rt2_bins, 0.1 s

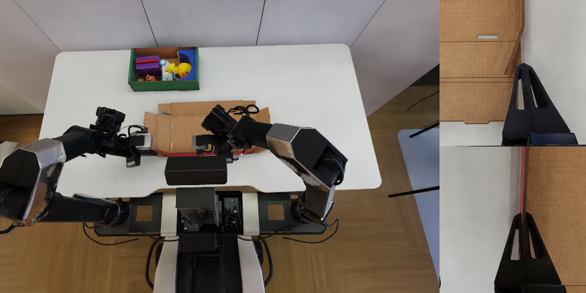R 188 -27 42, 2 34 -94, 100 3 3, 2. L 181 179 53, 4 -63 -78, -100 -3 -2, 0. Camera -48 -36 820, 31 0 -95, -1 -100 0

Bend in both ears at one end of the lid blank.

0 128 128 128 128 128 128 255 134 127 129 128 128 128 255
